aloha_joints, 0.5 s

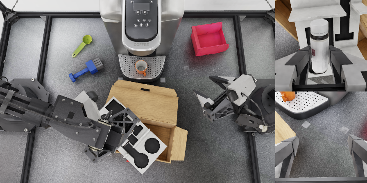R joints 36 -19 64 -71 68 131, 43 -200 152, 67 56 -49, 63 -78 -1, 67. L joints -19 9 0 4 80 -154, -121 71 195, 8 -5 -100, 70 -71 9, 22. Camera -165 1 815, 27 2 -96, 1 -100 -2
[-0.336, 0.153, -0.001, 0.076, 1.402, -2.694, 0.31, 0.629, -0.326, 1.115, -1.240, 1.186, 2.290, 0.94]

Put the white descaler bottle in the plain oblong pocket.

[-0.320, 0.227, -0.084, 0.083, 1.447, -2.722, 0.17, 0.629, -0.326, 1.115, -1.240, 1.186, 2.290, 0.95]
